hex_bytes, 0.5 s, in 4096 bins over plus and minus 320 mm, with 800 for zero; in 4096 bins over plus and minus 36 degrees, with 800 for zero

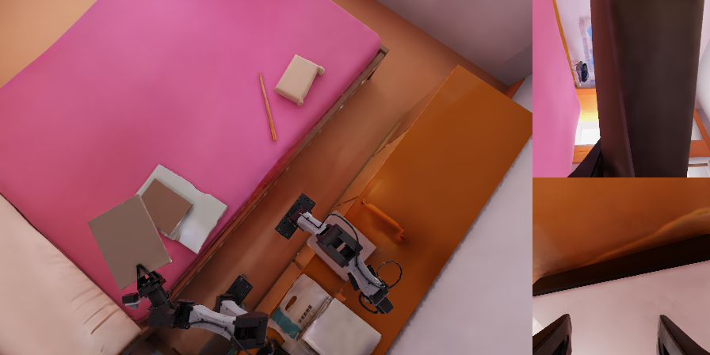R 398 1317 -157, 14 96 22, -90 22 -37, 55. L -435 1075 -116, -54 -4 84, 1 -100 -4, 21. Camera 1728, 0 98 19, 100 0 0

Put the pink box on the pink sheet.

77A9197D883E86DC52737800800800800800800FFF
